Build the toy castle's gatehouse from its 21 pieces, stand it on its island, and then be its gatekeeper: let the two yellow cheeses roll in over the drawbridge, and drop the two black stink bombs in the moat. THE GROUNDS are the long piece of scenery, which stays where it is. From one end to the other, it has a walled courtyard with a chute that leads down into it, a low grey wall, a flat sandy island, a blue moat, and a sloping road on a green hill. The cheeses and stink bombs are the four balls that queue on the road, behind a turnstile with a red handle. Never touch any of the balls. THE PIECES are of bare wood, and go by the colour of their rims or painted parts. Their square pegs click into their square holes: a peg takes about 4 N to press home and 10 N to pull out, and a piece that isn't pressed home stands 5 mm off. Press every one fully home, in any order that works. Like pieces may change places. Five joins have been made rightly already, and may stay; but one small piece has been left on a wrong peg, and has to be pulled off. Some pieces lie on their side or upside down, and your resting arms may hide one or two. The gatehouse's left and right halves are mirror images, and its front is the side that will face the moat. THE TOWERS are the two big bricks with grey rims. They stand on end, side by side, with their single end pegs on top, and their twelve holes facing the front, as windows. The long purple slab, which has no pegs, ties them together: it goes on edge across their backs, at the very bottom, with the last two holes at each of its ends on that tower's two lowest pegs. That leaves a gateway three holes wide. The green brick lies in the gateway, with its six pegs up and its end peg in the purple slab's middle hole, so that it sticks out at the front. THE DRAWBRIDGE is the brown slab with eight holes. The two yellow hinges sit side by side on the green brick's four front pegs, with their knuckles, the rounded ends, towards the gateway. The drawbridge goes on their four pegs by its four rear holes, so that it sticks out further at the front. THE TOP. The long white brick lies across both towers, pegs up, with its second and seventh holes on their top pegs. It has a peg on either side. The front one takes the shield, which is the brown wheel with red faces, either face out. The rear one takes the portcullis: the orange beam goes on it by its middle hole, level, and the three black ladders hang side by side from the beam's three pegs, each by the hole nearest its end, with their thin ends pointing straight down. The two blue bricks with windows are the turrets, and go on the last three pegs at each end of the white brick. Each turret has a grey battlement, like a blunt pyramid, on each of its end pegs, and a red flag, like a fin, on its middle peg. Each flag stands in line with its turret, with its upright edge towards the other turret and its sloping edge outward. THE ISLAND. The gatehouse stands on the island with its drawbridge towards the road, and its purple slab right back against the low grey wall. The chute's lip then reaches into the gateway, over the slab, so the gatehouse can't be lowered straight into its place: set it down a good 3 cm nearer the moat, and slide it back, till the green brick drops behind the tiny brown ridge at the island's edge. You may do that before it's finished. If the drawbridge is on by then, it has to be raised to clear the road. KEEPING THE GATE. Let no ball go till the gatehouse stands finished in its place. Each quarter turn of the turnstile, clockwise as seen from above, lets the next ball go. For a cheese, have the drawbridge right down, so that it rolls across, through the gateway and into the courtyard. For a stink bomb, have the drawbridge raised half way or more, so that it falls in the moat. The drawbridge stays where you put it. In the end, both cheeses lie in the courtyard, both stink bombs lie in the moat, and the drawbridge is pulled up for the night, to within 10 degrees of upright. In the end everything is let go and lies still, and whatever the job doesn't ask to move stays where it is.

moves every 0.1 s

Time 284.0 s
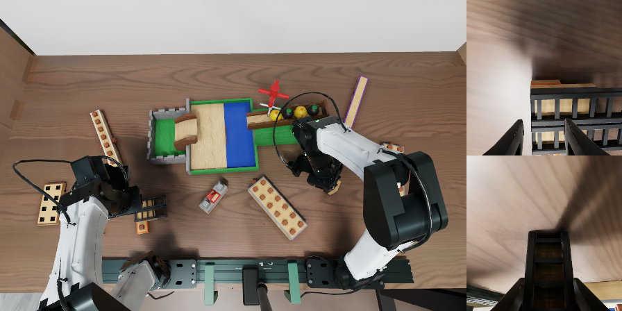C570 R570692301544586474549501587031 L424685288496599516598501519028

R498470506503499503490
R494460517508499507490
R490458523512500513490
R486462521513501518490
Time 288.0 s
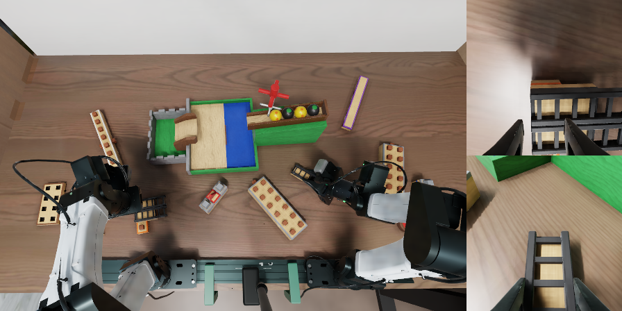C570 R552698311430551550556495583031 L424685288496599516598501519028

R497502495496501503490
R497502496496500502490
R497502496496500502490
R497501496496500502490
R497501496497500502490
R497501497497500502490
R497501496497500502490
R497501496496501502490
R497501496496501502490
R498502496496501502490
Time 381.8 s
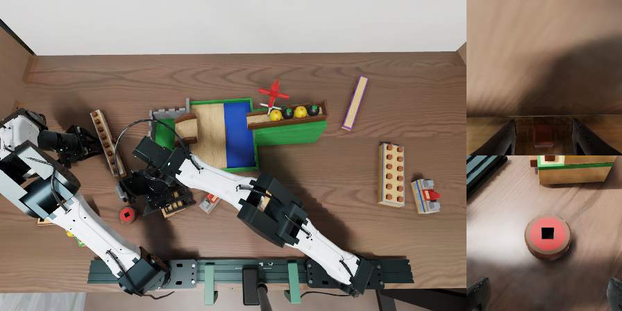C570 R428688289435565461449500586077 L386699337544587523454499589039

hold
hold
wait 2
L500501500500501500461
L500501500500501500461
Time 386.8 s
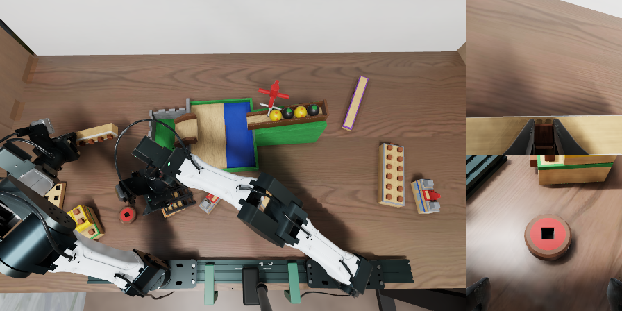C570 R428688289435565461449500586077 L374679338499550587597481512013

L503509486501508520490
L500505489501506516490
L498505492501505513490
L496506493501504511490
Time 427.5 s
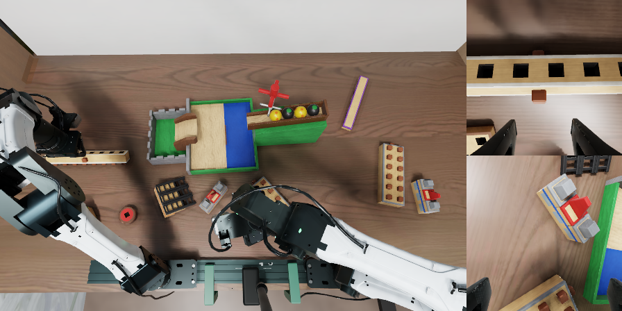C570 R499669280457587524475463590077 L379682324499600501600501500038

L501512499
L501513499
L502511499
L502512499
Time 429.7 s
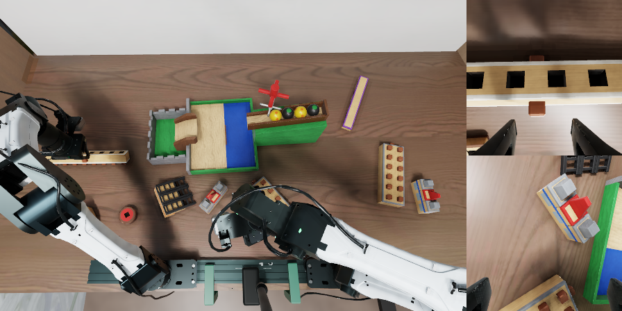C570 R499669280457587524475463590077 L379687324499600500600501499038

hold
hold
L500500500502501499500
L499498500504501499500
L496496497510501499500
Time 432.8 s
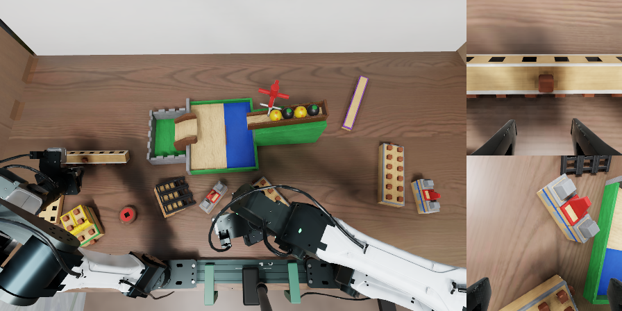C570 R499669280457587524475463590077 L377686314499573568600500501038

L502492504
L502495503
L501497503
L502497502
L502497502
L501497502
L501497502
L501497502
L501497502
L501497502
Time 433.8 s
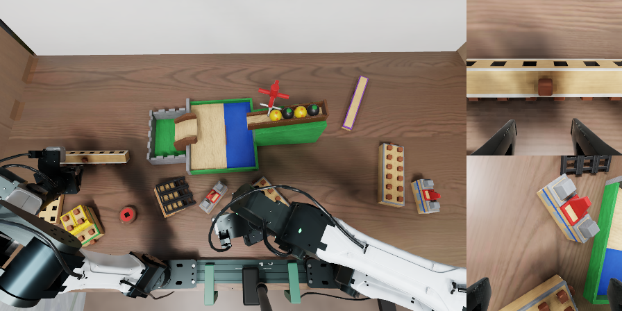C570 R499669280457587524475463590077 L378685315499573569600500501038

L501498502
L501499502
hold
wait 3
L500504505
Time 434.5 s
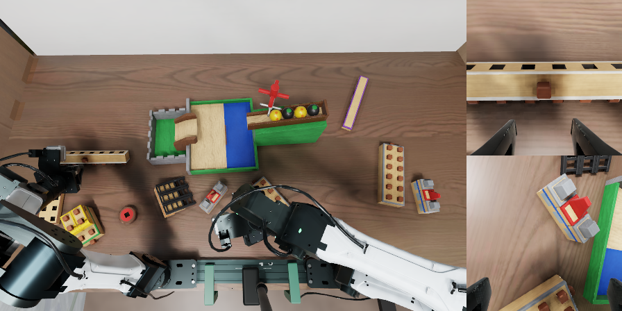C570 R499669280457587524475463590077 L378684315499572569600501501038

L500508509
L501511508
L501516506
L501519504498499497500
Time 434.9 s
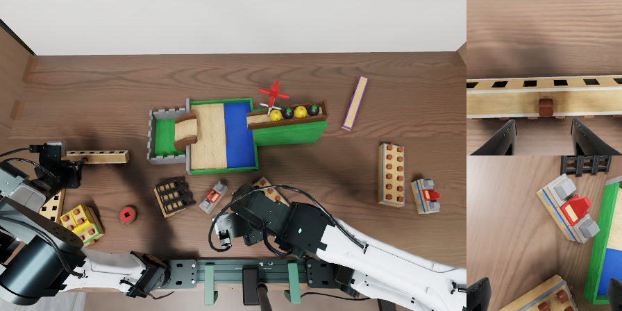C570 R499669280457587524475463590077 L378684319498570571600504500038

L501521503497499497500
L501521502497499497500
L501519500496499497500
L501520500496499497500
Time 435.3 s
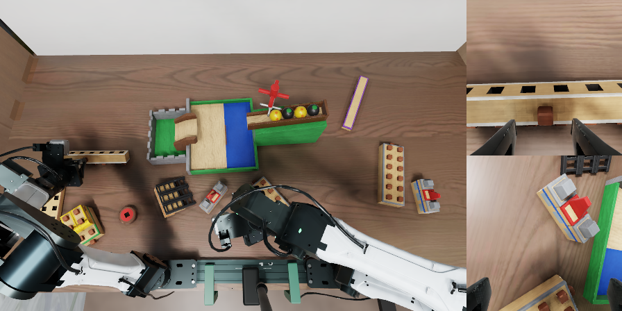C570 R499669280457587524475463590077 L378686321498570572600503499038

L500519501496499497500
L500518500496499497500
L499515499497498498500
L497512499497498499500
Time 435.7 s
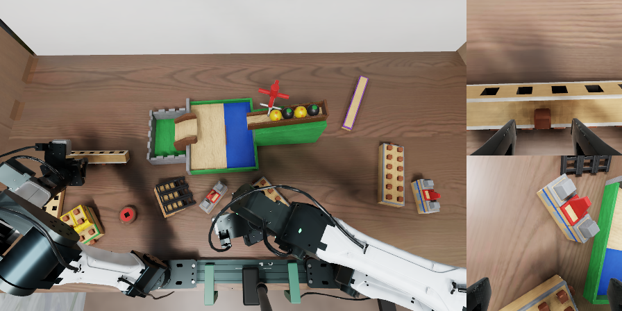C570 R499669280457587524475463590077 L378687322499570572600502500038

L498513498497499498500
L500514497496499498500
L499513497496499498500
L499513497496499498500
L499513497497499498500
L499513497497499498500
L499513497496499498500
L499513497496499498500
L499513497496499498500
L499513497497499498500
L499513497497499498500
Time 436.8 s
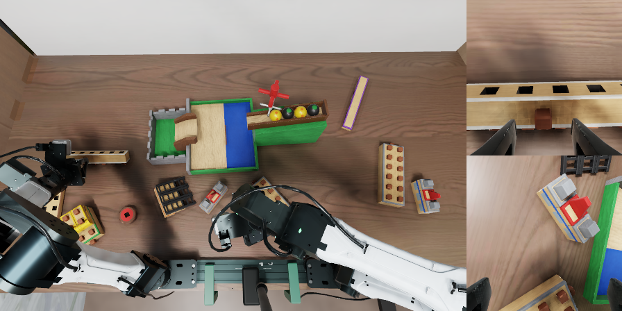C570 R499669280457587524475463590077 L378688322499570571600502500038

L499510498497499499500
L499508498
L499508498
L499508498
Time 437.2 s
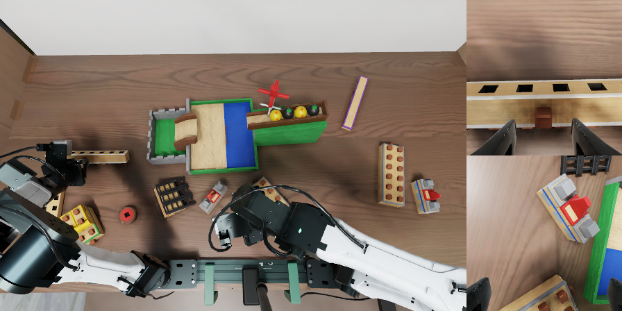C570 R499669280457587524475463590077 L378688322499571571600502500038

L499507498
L499507498
L499506499
L499506499
L500506499
L499505499
L499505499
L499505499
L499505499
L499505499
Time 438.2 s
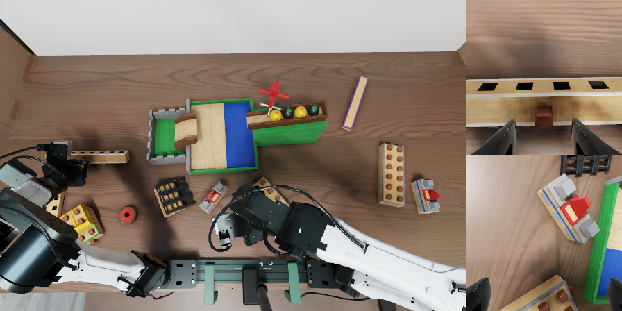C570 R499669280457587524475463590077 L378689321499571570600502500038

L500505499
L499503499
hold
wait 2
L499503502
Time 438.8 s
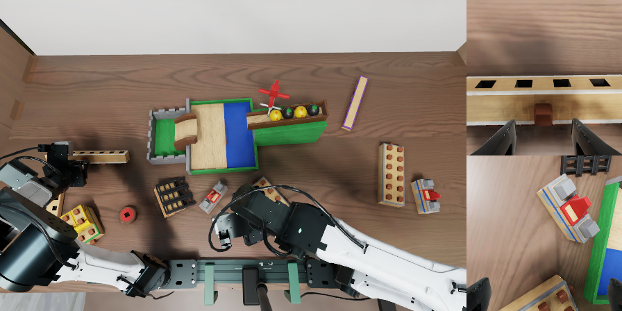C570 R499669280457587524475463590077 L378690321499572570600501500038

L500505505
L500506507
L499502507
L498501506
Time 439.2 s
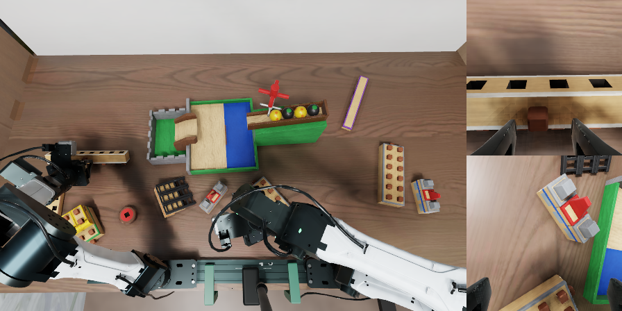C570 R499669280457587524475463590077 L379693322500573569600500500038

L497501506
L497500506
L497499504
L496497504
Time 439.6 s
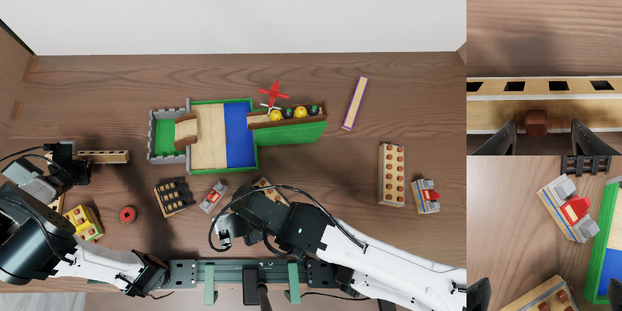C570 R499669280457587524475463590077 L379694323500573569600500500038

L496497504
L496497504
L496496504
L496496504
L496496504
L496496504
L496496504
L496496503
L497497503
L497497502
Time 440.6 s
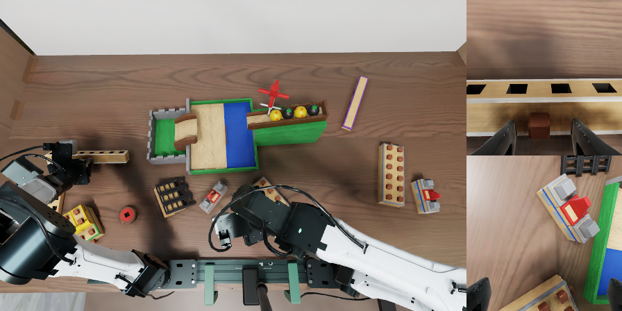C570 R499669280457587524475463590077 L379693323499572569600500501038

L498498502
L498498502
L498498502
L498498502
L498498501
L498498501
L498498501
L498498501
L498498501
L498498501
L498498501
L499499501
hold
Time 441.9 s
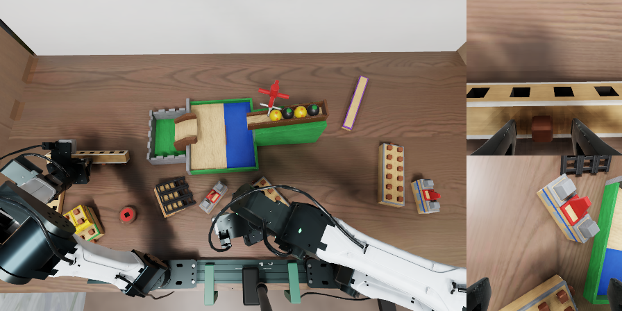C570 R499669280457587524475463590077 L378693324499572569600501501038

hold
hold
L500500500500500500462
L500500500500500500462
L500500500500500500487
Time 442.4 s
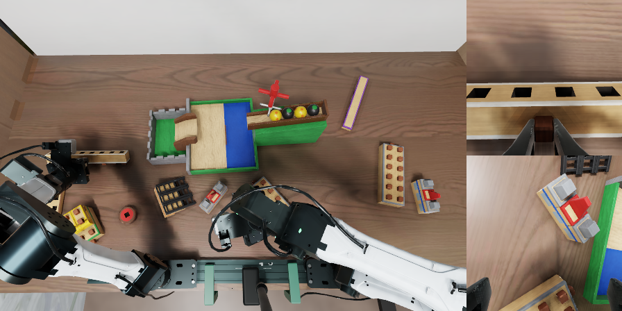C570 R499669280457587524475463590077 L378693324499572569600501501013

L500500500500501500488
L500500500500501500488
L500500500500500500488
L501491500
L501483500
L506473496497504503490
L512464493494507506490
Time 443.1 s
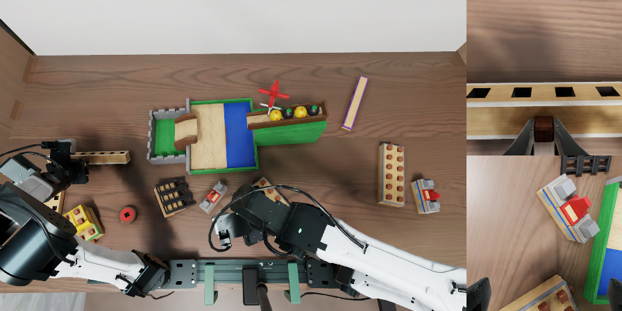C570 R499669280457587524475463590077 L380692322502576565600497500013

L518462490492512511490
L518461490492516516490
L519466485491519518490
L520471482489520518490
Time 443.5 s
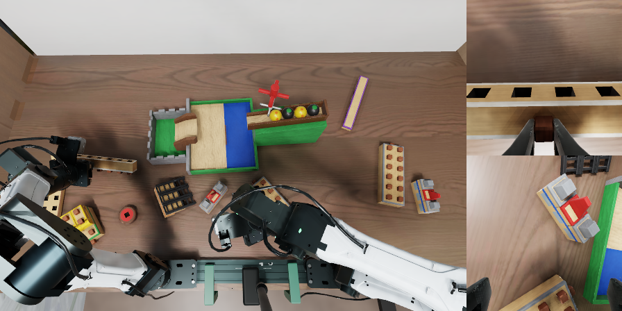C570 R499669280457587524475463590077 L389684316505585553599503486013

L520476479489521517490
L519478478489522517490
L519480476489522516490
L520482473489523514490
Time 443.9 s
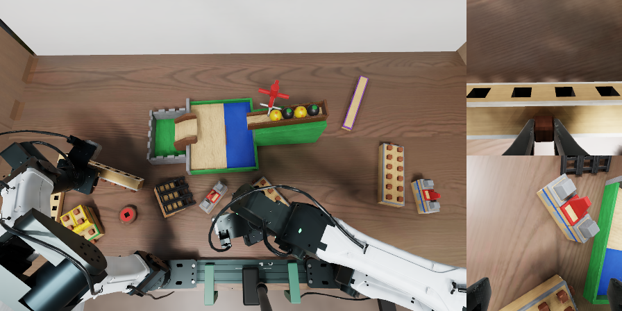C570 R499669280457587524475463590077 L398680309506592538593509465013

L520484471489523513490
L520487469488523512490
L521490467488524511490
L522493465487524510490
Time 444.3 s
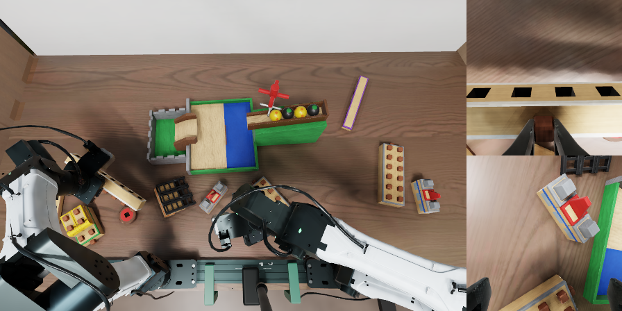C570 R499669280457587524475463590077 L404676300504597525582511444013

L522496462487524508490
L523499460486524507490
L521502460486524506490
L518503464487522506490
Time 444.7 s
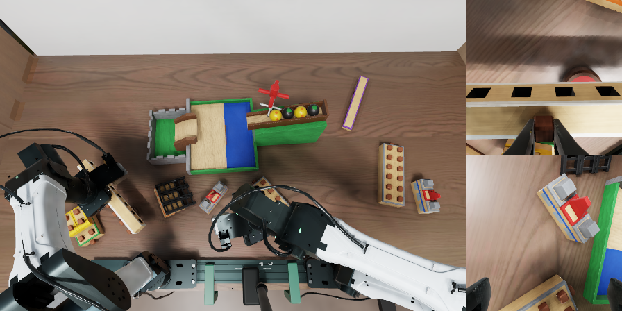C570 R499669280457587524475463590077 L411674291502599511567507426013

L513504471490518504490
L511507475492514503490
L510510477493512502490
L511510478493511501490
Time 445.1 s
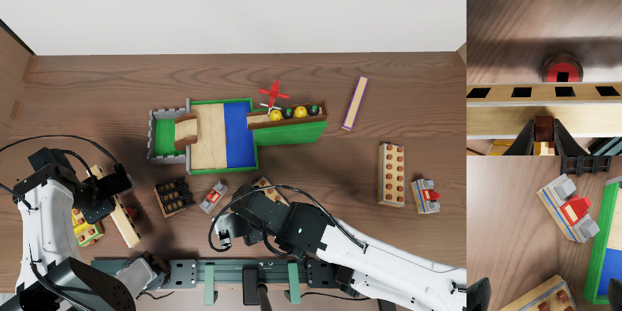C570 R499669280457587524475463590077 L413676285500600504557503418013

L510509481494509501490
L508509485496507501490
L507510487497505501490
L505511489498503500490
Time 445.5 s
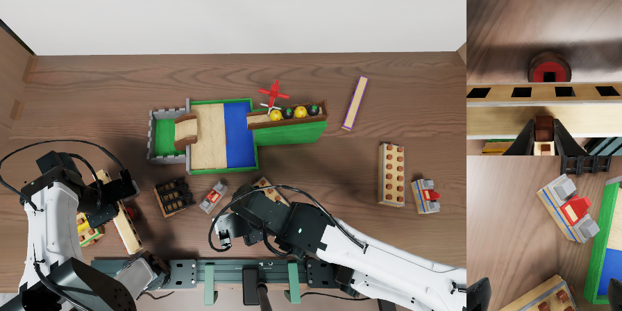C570 R499669280457587524475463590077 L414679283499600500553501415013

L504511491498503500490
L505509491498503500490
L505508491498502500490
L505506491498502499490
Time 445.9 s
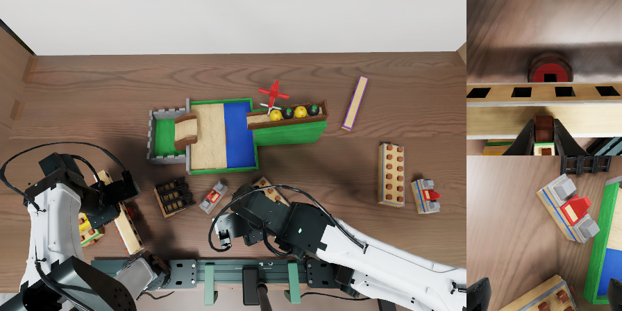C570 R499669280457587524475463590077 L414680283499600501553501415013

L505505491498502499490
L505504491498502499490
L505504491498502499490
L505505491498502499490
L505504491498502499490
L505504491498502499490
L505504491498502499490
L505504491498502499490
L505504491498502499490
L504503493
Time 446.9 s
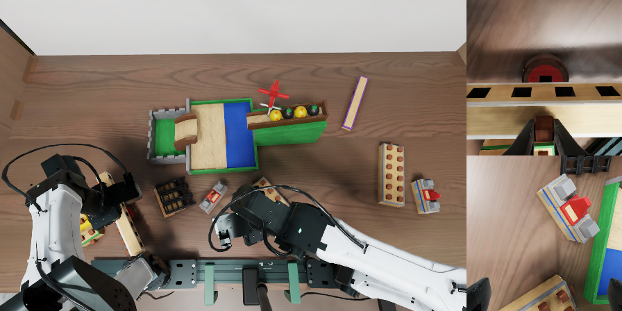C570 R499669280457587524475463590077 L415681282499600499552500415013

L502501496
L500500498
L500500498
L501500497
L501500498
L500500498
L500500498
L500500498
L500500498
L500500498
L500500498
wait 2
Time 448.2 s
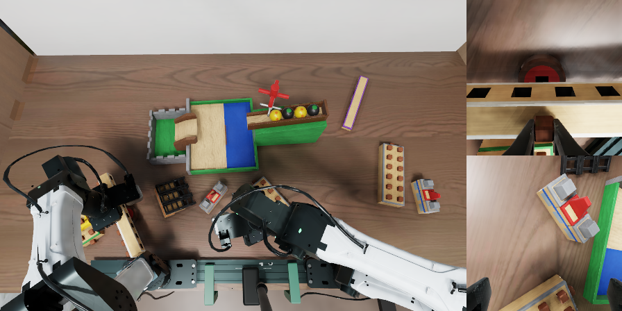C570 R499669280457587524475463590077 L416681281499600499551500414013

hold
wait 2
L500503500
L500506501
L500505501
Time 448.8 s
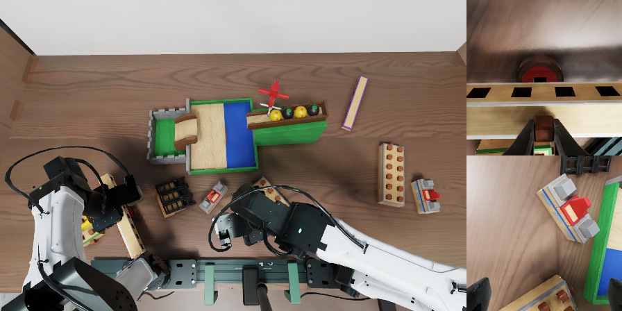C570 R499669280457587524475463590077 L416682281499600499551499414013

L499506502501500501490
L499508503
L500506502
L500503501
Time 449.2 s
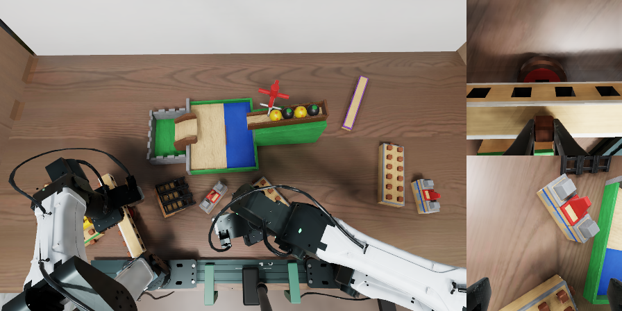C570 R499669280457587524475463590077 L416684281498600500551501414013

L500502502
L500502502
L500502502
L500502502
L500502502
L500502502
L500502501
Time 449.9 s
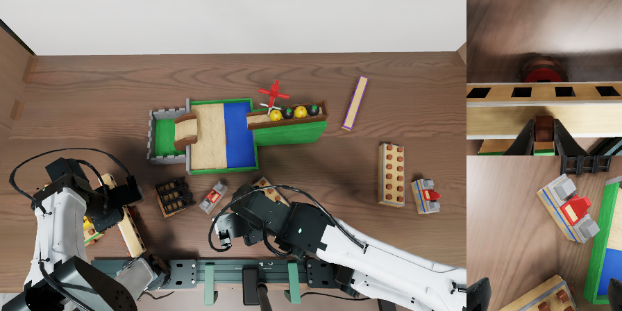C570 R499669280457587524475463590077 L415684281498600500551501414013

L501502501
hold
hold
hold
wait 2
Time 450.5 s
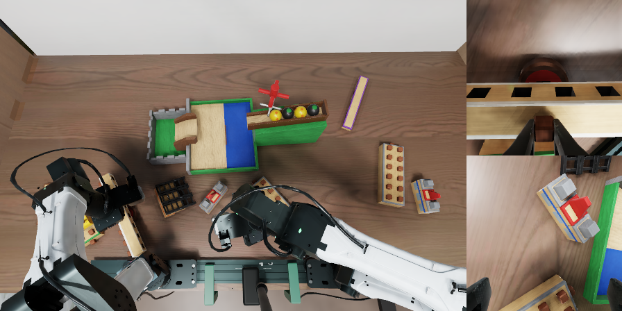C570 R499669280457587524475463590077 L416684281498600500551501414013

hold
hold
hold
L500502500501500499490
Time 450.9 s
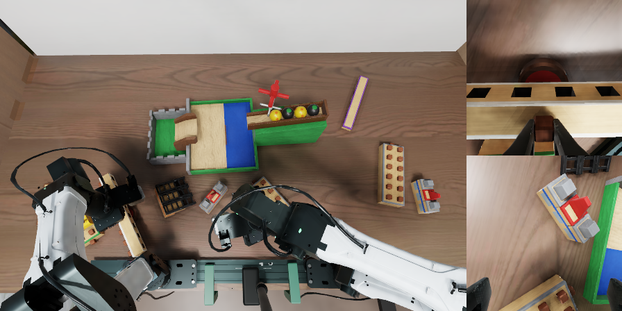C570 R499669280457587524475463590077 L416684281498600500551501414013

L500504501
L500503500
hold
hold
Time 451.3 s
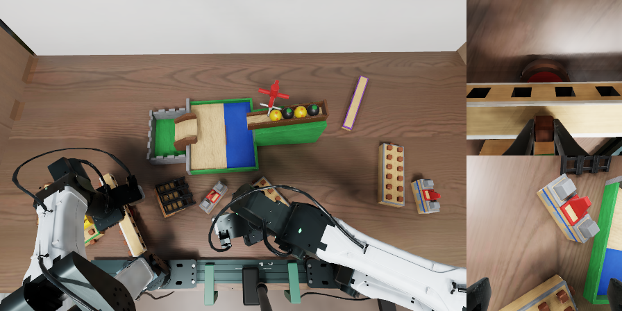C570 R499669280457587524475463590077 L415685282498600500551501414013

hold
L501501500500499498490
L502501500501499497490
hold
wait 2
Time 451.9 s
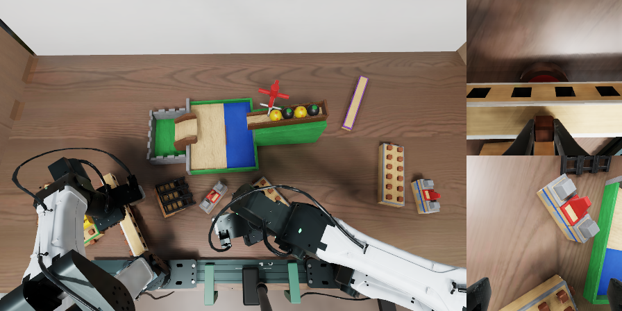C570 R499669280457587524475463590077 L416686282500600500552500414013

hold
hold
hold
hold
